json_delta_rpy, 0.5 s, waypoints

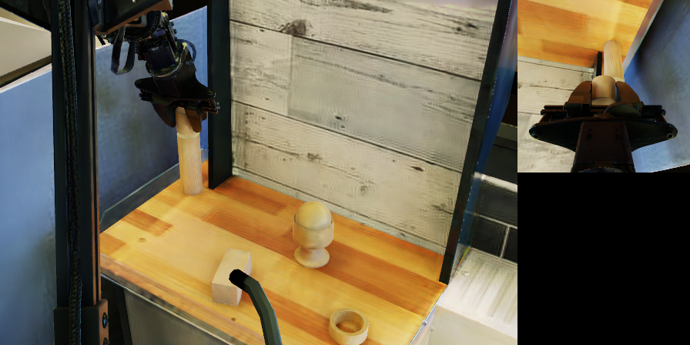R 383 273 134, 43 12 -90, -27 96 0, 28. Camera -125 -213 507, 67 50 -55, 59 -81 0

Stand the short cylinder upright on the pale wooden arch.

{"arm": {"position": {"x": -71.1, "y": -112.7, "z": -41.3}, "rotation": {"roll": -0.4, "pitch": 0.6, "yaw": 25.4}, "grip": 0.31}}
